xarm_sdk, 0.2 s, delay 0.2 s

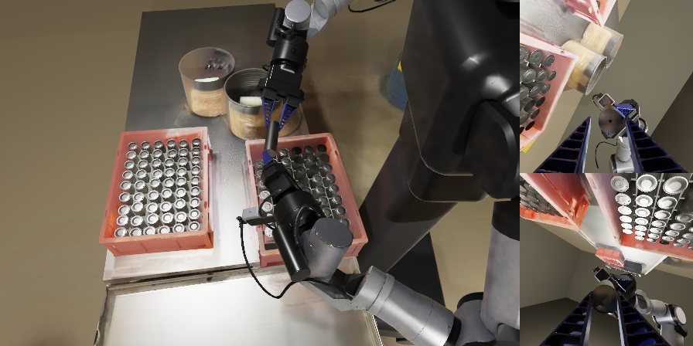R 319 -87 265, 17 86 -48, -95 1 -31, 30. L 320 15 262, 42 -87 -26, 50 -1 87, 44. Camera 296 468 860, 6 -57 -82, -99 -10 0
right.set_servo_cartesian([318.9, -87.0, 264.8, -147.7, 55.1, -63.4])
right.set_gripper_position(247)
left.set_servo_cartesian([319.6, 14.8, 261.6, 106.5, 25.3, 33.3])
left.set_gripper_position(360)

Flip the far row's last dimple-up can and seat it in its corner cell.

right.set_servo_cartesian([318.9, -87.0, 264.8, -147.6, 55.2, -63.2])
right.set_gripper_position(0)
left.set_servo_cartesian([318.8, -2.7, 262.9, 106.1, 25.4, 32.9])
left.set_gripper_position(368)
